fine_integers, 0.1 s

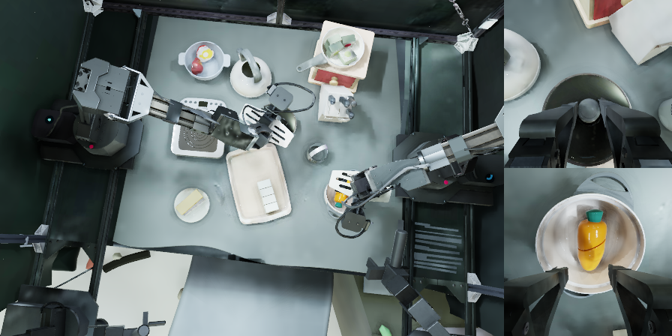R -87 -237 75, 6 -2 -100, 18 98 -1, 41. L 87 -21 75, 54 -33 -77, -49 -87 3, 23. Camera -262 24 1056, 20 1 -98, 10 -99 1
-8734,-23697,7532,2782,30718,-170,4051,8658,-2072,7539,26944,-6990,9608,2332

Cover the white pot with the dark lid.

-6590,-24298,13583,3085,30817,-40,3955,6546,-4273,13380,26437,-7572,9448,1230
